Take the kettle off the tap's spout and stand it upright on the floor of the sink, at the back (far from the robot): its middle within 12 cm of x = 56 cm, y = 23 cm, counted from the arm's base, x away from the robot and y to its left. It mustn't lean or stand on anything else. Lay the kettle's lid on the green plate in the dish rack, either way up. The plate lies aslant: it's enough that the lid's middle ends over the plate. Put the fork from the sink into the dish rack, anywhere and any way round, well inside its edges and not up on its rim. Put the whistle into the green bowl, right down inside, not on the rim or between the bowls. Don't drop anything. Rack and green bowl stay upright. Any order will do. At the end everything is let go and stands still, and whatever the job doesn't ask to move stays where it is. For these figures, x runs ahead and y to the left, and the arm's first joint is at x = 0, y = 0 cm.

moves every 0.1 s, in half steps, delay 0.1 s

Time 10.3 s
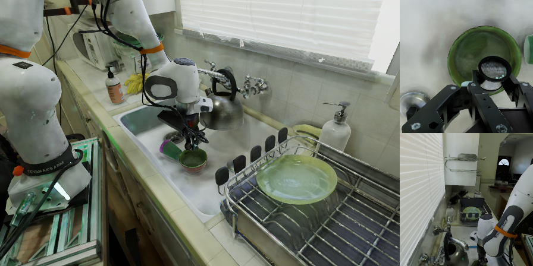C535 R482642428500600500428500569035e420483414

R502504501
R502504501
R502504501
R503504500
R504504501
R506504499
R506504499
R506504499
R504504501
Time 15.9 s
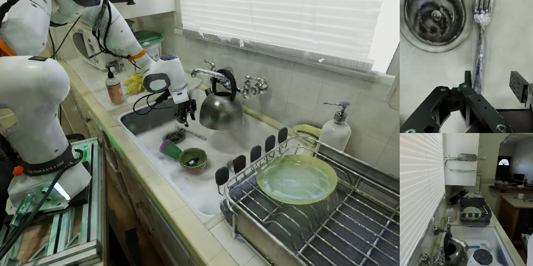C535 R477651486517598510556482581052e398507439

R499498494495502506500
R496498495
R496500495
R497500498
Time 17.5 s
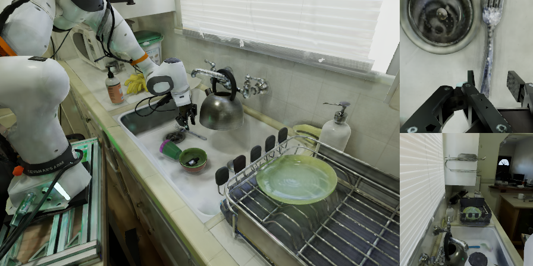C535 R477658485514599505557488581046e399512441

R514566518
R510544520504502505500
R506526522505502504500
R502516521505502504500
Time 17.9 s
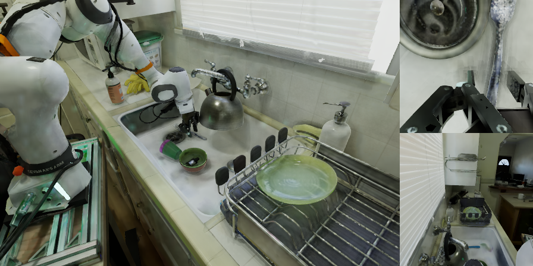C535 R479667485513599503557490581046e402520443

R500512517505502504500
R501510513505502504500
R500510510505502504460
R500508510505502504460
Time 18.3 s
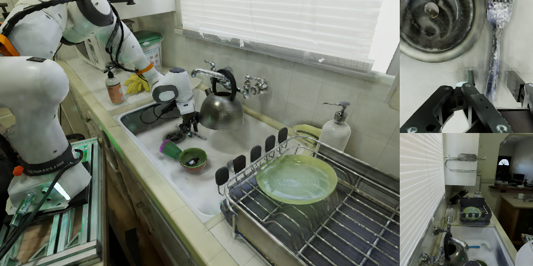C535 R479668486513599503557490582045e402522443

R500508510505504504460
R500506510505502504467
R499508509505502504478
R499508509505502504479
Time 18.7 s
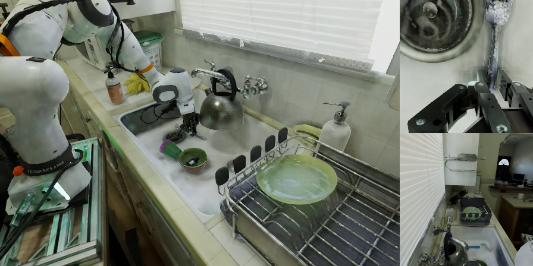C535 R479668486513599503557490581022e403522443

R498508506505502504479
R496508505
R495508504
R493508503
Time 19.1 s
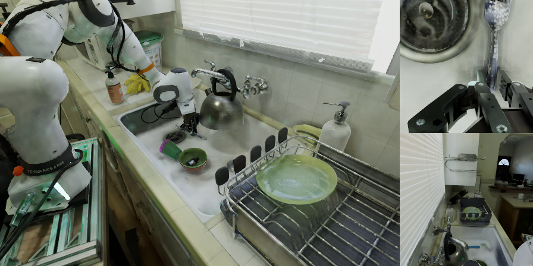C535 R480668487512599504558489581021e403521443

R493508503
R493508503
R493508503
R493508503
R493508503
R493508503
R493508503
R490492500
R488476496
R475438480
R463398463503502502490
R443360439504512501490
R430332420506520499490
R413324402506532499490
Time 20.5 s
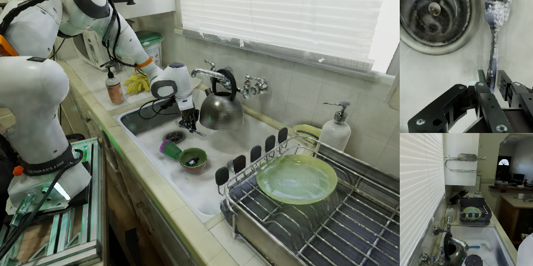C535 R479659484513599505560488579021e400513441

R405324389507540497490
R411332374505546496490
R421340364506550495490
R445350351506554495490e443350350
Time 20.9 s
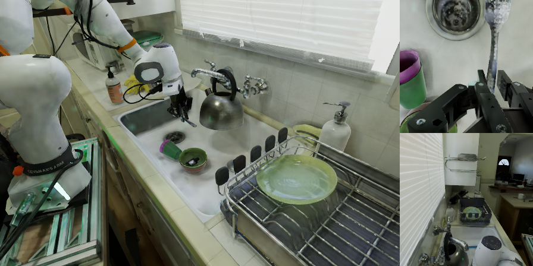C535 R471635472517598504574485565021e388493430

R464362345508556496490e455364344
R486376342510558497490
R500390342510560497490
R512408346510562497490
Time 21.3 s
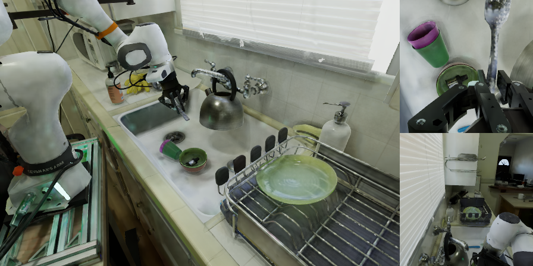C535 R472613452525597500588478541021e377478414

R523422352508564499490
R540430356505564496490
R559430357500564493490
R574432356497564490490
